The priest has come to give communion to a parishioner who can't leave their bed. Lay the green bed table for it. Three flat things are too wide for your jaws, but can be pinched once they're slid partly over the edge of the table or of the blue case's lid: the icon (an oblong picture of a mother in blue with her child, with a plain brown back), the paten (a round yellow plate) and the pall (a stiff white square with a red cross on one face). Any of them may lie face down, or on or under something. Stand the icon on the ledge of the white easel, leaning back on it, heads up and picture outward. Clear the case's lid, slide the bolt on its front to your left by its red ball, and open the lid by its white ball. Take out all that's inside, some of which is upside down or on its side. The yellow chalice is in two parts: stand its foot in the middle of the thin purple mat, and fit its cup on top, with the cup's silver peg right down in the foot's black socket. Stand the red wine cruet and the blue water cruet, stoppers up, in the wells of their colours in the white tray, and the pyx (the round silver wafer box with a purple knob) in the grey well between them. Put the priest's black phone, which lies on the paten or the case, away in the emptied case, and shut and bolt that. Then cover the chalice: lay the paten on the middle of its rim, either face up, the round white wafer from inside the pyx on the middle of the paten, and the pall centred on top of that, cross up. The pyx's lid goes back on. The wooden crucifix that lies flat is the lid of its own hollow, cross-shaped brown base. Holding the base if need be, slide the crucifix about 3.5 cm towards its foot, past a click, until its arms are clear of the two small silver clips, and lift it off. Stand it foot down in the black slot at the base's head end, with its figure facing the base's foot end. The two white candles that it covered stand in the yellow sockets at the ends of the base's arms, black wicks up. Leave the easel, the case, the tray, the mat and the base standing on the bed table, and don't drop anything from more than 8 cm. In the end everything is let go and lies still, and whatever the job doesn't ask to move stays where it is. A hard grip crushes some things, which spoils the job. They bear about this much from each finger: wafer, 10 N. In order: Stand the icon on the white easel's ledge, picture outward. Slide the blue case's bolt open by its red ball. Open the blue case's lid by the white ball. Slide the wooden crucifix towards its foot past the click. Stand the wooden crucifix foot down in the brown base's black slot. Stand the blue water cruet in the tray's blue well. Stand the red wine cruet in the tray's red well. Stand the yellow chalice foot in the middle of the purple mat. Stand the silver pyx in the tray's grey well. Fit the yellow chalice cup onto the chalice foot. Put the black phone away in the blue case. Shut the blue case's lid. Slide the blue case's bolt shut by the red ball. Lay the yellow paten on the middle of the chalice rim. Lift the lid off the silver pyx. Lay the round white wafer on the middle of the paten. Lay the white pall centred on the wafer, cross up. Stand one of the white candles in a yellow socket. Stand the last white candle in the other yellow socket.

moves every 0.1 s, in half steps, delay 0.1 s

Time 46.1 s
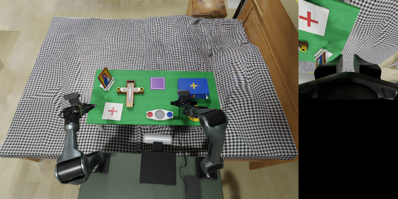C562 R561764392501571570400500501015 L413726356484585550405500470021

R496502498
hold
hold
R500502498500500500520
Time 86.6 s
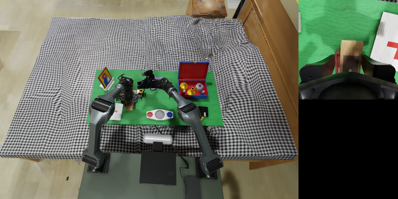C562 R485758420427556540434459437000 L475764380501599489401500488053

R465486510539480504500 L500504496
R464484502531482505500 L500504496
R469480495521484506500
R469478493519484506500
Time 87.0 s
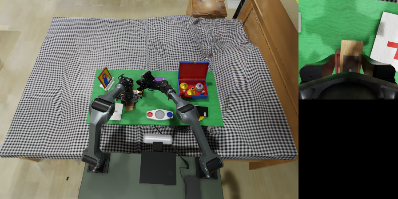C562 R483760424425547546438473426000 L475764380501599489401500488053

R467478491519482506500
R463478492523480506500
R463478490521480508500
R466476483515482507500
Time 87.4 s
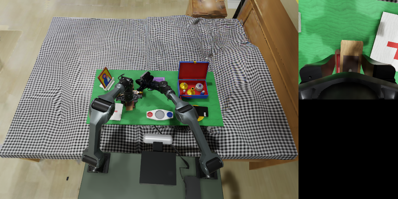C562 R482760426423543547441481421000 L475764380501599489401500488053

R470474479507484507500
R470470477503486508500
R472468477501486508500
R471468475501486508500
